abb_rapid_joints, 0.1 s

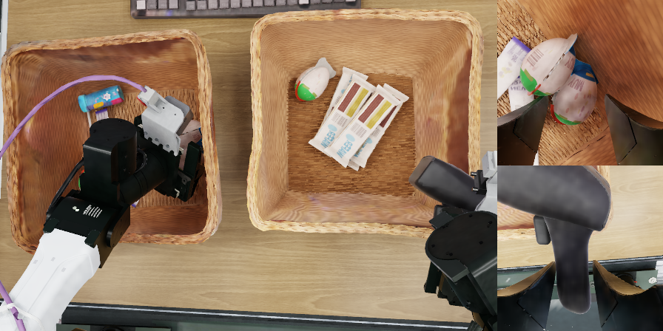R joints 35 72 81 -79 15 37, 205 -192 236, 40 -3 -92, -7 -100 0, 40. L joints -14 88 43 -8 17 6, 322 182 46, 47 -42 -77, -46 -87 19, 62. Camera 286 -11 855, 3 11 -99, 2 -99 -11
T_ROB_R: MoveAbsJ [35.0,71.8,81.2,-78.8,15.0,37.3], vmax, fine, tool0;
T_ROB_R: g_MoveTo 39.7;
T_ROB_L: MoveAbsJ [-14.2,88.1,43.5,-8.2,17.1,5.8], vmax, fine, tool0;
T_ROB_L: g_MoveTo 61.8;

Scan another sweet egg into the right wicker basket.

T_ROB_R: g_MoveTo 0.0;
T_ROB_L: MoveAbsJ [-14.6,90.7,42.5,-5.4,15.3,4.6], vmax, fine, tool0;
T_ROB_L: g_MoveTo 62.6;
